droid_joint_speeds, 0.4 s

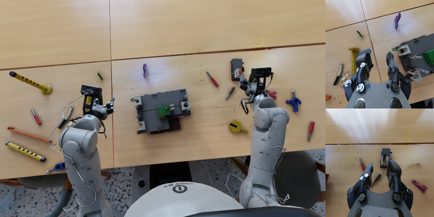R joints -84 -76 108 -104 -72 -13 42, 515 -393 155, 90 0 -44, -1 -100 0, 40. L joints 88 -81 -97 -122 71 -14 -67, 453 262 178, 74 -19 -65, -25 -97 0, 40. Camera 238 32 909, 20 -2 -98, -9 -100 0

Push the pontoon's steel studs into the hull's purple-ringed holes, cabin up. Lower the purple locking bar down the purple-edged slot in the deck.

[0.28, -0.03, -0.09, 0.24, -0.18, 0.26, 0.14, 0.67, -0.32, -0.11, 0.26, 0.32, 0.23, 0.16, -0.03, 0.68]
